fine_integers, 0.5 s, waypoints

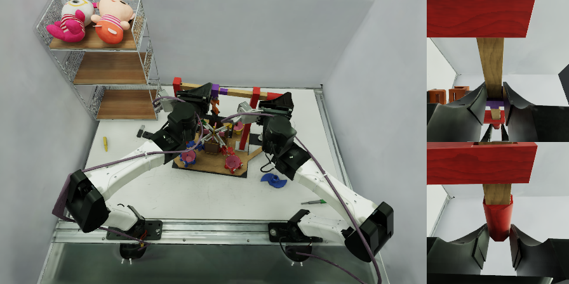R 348 -210 375, 99 -13 1, -1 0 100, 30. L 385 43 376, 99 -12 0, 0 1 100, 25. Camera -160 31 953, 51 -2 -86, 1 -100 3
34818,-20992,37533,12652,11042,11135,2984,38455,4272,37626,12588,11230,11143,2544

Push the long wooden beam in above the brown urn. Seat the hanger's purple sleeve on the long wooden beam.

35059,-19189,37552,12761,11083,11119,0,38454,4271,37625,12589,11229,11142,2456
